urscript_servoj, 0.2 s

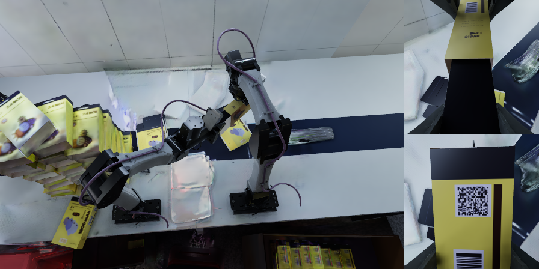R joints 10 107 109 -82 22 61, 386 -243 248, 23 -34 -91, -80 -60 2, 44. L joints -52 88 48 20 -1 -2, 288 -121 228, 59 -74 -33, -77 -63 3, 37. Camera -145 -22 968, 46 -3 -89, -8 -100 -1
servoj([0.1747, 1.8641, 1.9034, -1.4277, 0.3837, 1.0573]) # right
rq_move(130) # right
servoj([-0.9121, 1.5335, 0.8459, 0.3484, -0.0171, -0.0370]) # left
rq_move(149) # left

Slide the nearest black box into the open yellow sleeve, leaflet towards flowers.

servoj([0.1694, 1.8730, 1.9186, -1.4309, 0.3842, 1.0543]) # right
rq_move(160) # right
servoj([-0.9079, 1.5496, 0.8744, 0.3522, -0.0203, -0.0461]) # left
rq_move(183) # left
